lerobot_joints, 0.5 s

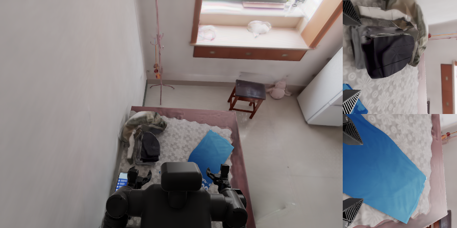R joints 40 -9 -11 -139 -18 47 1, 315 -279 158, 71 5 -70, 0 -100 -7, 90. L joints 58 11 5 -143 8 23 -3, 276 223 206, 82 -14 -56, -16 -99 1, 103. Camera -114 24 1466, 56 2 -83, 6 -100 1
{"right_j1.pos": 40.3, "right_j2.pos": -9.4, "right_j3.pos": -10.8, "right_j4.pos": -138.6, "right_j5.pos": -18.3, "right_j6.pos": 47.3, "right_j7.pos": 0.9, "right_grip.pos": 88, "left_j1.pos": 57.6, "left_j2.pos": 11.3, "left_j3.pos": 5.2, "left_j4.pos": -143.0, "left_j5.pos": 8.0, "left_j6.pos": 22.6, "left_j7.pos": -3.5, "left_grip.pos": 100}

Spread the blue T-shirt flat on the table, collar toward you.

{"right_j1.pos": 23.2, "right_j2.pos": -2.0, "right_j3.pos": -1.8, "right_j4.pos": -131.6, "right_j5.pos": -23.8, "right_j6.pos": 60.0, "right_j7.pos": -20.5, "right_grip.pos": 76, "left_j1.pos": 57.6, "left_j2.pos": 11.3, "left_j3.pos": 5.2, "left_j4.pos": -143.0, "left_j5.pos": 8.0, "left_j6.pos": 22.6, "left_j7.pos": -3.5, "left_grip.pos": 100}
